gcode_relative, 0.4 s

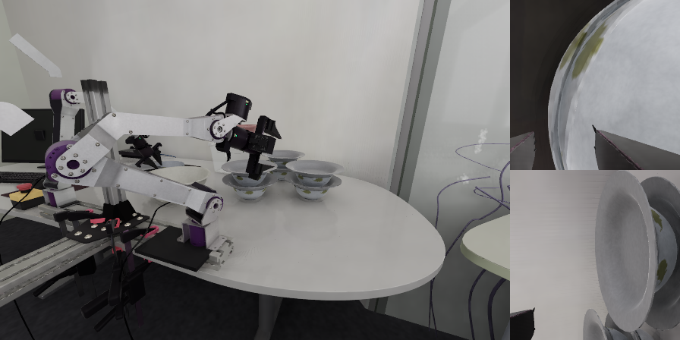R 242 -405 231, 85 -40 -35, -32 14 -94, 89. L 431 289 78, 53 -6 -84, 84 -9 54, 27. Camera -372 -583 348, 90 36 -27, 37 -93 0

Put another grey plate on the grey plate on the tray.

T2 G91 G1 X-18.4 Y-33.1 Z32.4 A-0.3 B-3.7 C-9.0 S27.6
